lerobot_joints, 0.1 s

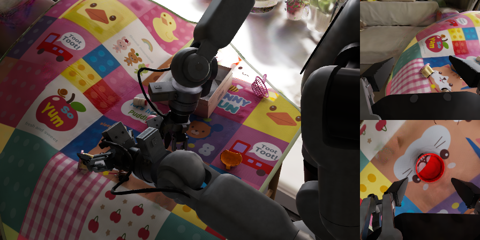R joints 28 79 -95 91 128 -35 32, 422 60 53, 12 14 -98, 75 -67 0, 81. L joints 76 -81 -31 -115 -7 24 5, 537 222 181, 95 -12 -28, -12 -99 1, 98. Camera -70 773 959, 41 -63 -66, -84 -54 0
{"right_j1.pos": 28.5, "right_j2.pos": 79.5, "right_j3.pos": -95.1, "right_j4.pos": 91.0, "right_j5.pos": 127.8, "right_j6.pos": -34.6, "right_j7.pos": 31.6, "right_grip.pos": 82, "left_j1.pos": 76.2, "left_j2.pos": -80.8, "left_j3.pos": -31.0, "left_j4.pos": -114.8, "left_j5.pos": -6.8, "left_j6.pos": 23.8, "left_j7.pos": 4.9, "left_grip.pos": 100}

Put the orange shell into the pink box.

{"right_j1.pos": 33.0, "right_j2.pos": 76.1, "right_j3.pos": -99.7, "right_j4.pos": 98.4, "right_j5.pos": 114.8, "right_j6.pos": -36.8, "right_j7.pos": 20.7, "right_grip.pos": 84, "left_j1.pos": 76.2, "left_j2.pos": -80.8, "left_j3.pos": -31.0, "left_j4.pos": -114.8, "left_j5.pos": -6.8, "left_j6.pos": 23.8, "left_j7.pos": 4.9, "left_grip.pos": 100}
